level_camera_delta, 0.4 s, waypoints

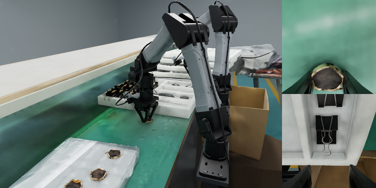R 290 293 1239, 13 99 -2, 35 -2 94, 49. L 22 398 858, 0 100 0, 55 0 83, 41. Camera 411, 0 32 95, 100 1 0

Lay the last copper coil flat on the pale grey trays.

R500500500500500500499 L496478507503500502495
